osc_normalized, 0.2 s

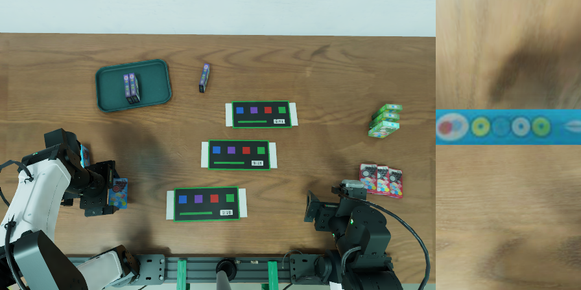R 175 -255 101, 77 -4 -64, -6 -100 0, 90. L 189 297 67, -2 -20 -98, 99 9 -4, 82. Camera 65 32 799, 33 -1 -94, 0 -100 1

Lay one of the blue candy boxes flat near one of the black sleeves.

[0.000, 0.000, 0.000, 0.000, 0.000, 0.000, -1.00, -0.071, -0.043, -0.055, -0.164, -0.031, -0.015, -0.78]
